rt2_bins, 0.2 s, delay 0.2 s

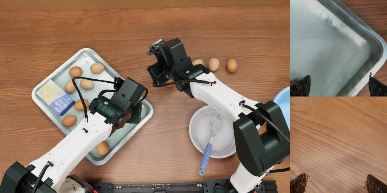R 424 -13 107, 54 36 -76, 56 -83 0, 61. L 263 99 105, 34 -5 -94, -12 -99 1, 65. Camera 27 33 898, 34 0 -94, -3 -100 -1

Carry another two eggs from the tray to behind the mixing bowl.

0 125 151 127 127 128 143 89 124 132 128 128 126 132 80
